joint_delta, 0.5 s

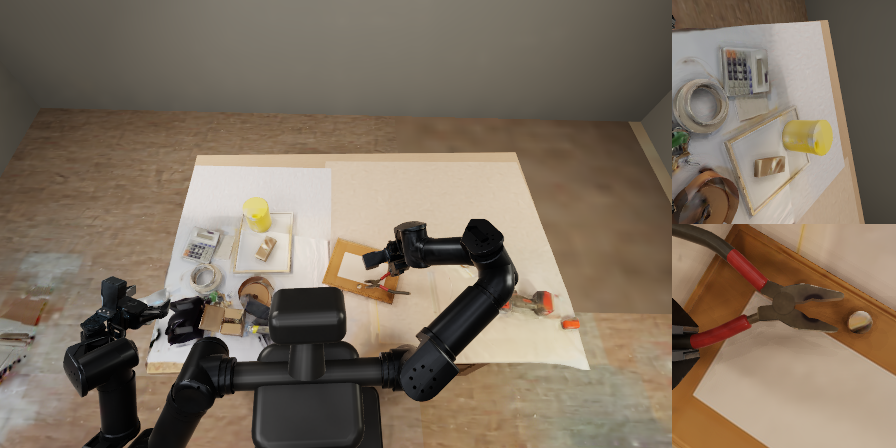R joints -114 -49 147 -114 -32 31 38, 397 -288 54, 0 0 -100, 97 24 0, 11. L joints 36 28 75 -152 26 75 -68, 254 440 277, 74 -30 -60, -38 -93 0, 107. Camera -138 -41 1308, 51 -3 -86, -4 -100 2

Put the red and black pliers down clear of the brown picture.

R588501396666487518555489
